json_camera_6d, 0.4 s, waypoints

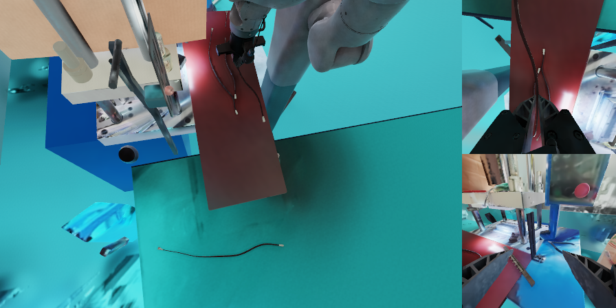R -111 -720 931, -81 59 5, -55 -79 27, 82. L 20 -286 799, -7 30 95, -95 28 -15, 4. Camera 863, 6 -33 -94
{"right": {"position": [-0.111, -0.720, 0.931], "rotation": [-0.199, -0.186, -0.962, -0.553, -0.789, 0.267], "gripper": 0.082}, "left": {"position": [0.020, -0.286, 0.799], "rotation": [0.312, 0.913, -0.263, -0.948, 0.279, -0.155], "gripper": 0.004}}

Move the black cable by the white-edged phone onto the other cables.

{"right": {"position": [-0.111, -0.720, 0.931], "rotation": [-0.199, -0.186, -0.962, -0.553, -0.789, 0.267], "gripper": 0.082}, "left": {"position": [-0.010, -0.426, 0.851], "rotation": [0.225, 0.927, -0.301, -0.973, 0.194, -0.128], "gripper": 0.000}}
